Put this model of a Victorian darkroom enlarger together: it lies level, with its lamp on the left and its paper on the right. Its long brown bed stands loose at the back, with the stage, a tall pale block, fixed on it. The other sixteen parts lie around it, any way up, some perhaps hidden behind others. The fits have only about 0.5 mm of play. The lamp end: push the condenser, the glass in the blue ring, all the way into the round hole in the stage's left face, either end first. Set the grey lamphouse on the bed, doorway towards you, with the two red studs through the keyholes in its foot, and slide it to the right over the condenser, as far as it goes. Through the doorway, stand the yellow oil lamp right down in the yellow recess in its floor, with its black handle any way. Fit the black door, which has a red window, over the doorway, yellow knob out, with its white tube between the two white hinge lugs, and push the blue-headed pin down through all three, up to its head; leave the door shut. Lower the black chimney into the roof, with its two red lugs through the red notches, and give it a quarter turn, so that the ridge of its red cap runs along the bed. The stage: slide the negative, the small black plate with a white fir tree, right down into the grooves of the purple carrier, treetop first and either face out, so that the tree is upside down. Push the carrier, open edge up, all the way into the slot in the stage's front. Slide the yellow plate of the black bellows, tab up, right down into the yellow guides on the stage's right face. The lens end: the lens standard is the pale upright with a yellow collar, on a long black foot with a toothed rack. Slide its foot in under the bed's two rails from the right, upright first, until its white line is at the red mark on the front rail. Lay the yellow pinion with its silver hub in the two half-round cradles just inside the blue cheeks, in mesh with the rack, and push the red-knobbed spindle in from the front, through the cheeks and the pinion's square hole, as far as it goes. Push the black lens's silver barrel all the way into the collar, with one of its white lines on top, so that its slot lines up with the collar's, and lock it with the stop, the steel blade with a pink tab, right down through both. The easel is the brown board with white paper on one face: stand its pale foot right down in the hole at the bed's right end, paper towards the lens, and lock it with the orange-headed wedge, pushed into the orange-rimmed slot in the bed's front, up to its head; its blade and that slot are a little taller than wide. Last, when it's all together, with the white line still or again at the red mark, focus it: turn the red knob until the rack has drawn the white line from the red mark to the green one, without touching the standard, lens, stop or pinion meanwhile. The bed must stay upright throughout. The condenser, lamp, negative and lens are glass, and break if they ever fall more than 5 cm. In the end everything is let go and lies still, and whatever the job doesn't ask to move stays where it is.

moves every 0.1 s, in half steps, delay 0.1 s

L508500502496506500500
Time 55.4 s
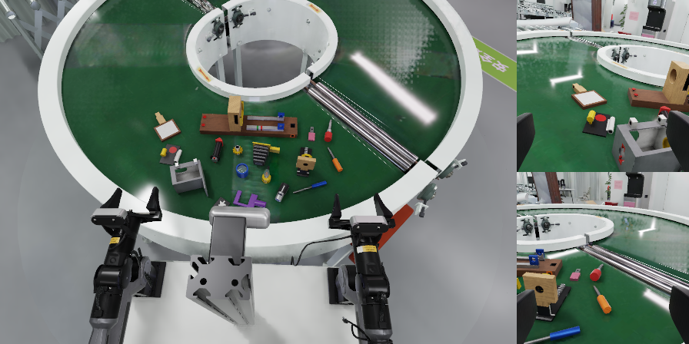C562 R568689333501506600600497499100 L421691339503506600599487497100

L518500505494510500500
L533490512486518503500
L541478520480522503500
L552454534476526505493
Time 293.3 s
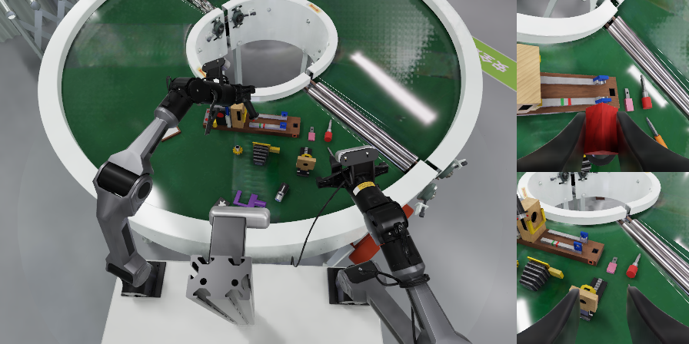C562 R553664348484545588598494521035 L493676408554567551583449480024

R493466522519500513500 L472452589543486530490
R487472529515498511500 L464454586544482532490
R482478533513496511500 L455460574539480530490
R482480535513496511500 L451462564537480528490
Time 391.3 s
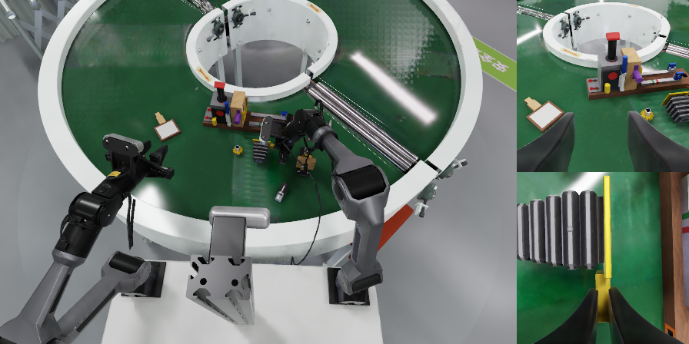C562 R518717390469592525517479596009 L440662355528538588596499470040

hold
R500486506502498496491
R502472510504494494491
R509464516507488486491
R513464519511484477491
R519466521517480469491
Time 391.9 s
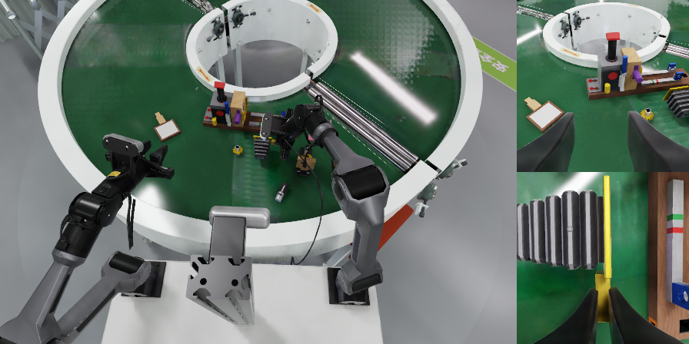C562 R519712393472592527512475596009 L440662355528538588596499470040

R521470523518476467491
R519472525520474465491
R517472529520472463491
R516472531522470461491
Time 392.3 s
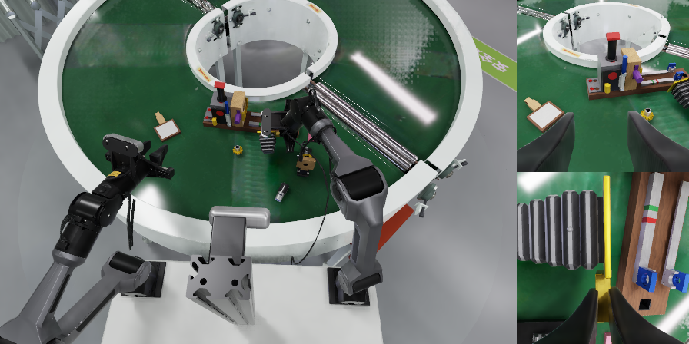C562 R523706397484593534497465594009 L440662355528538588596499470040

R514472533522470461491
R512474535522470459491
R510472536522470459491
R508470538524470459491
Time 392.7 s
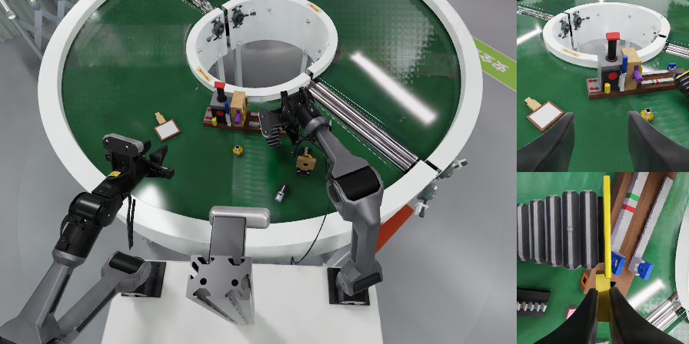C562 R525701401496590543476457587009 L440662355528538588596499470040

R506468538524470459491
R502464540524470457491
R498462540526470457491
R494458540526470457491
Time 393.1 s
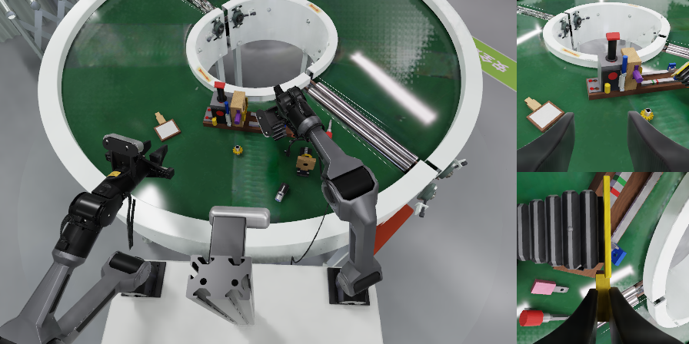C562 R525696406505585552456455578009 L440662355528538588596499470040

R492456540526470457491
R488452541528470455491
R486450541528470455491
R480448539530470455491
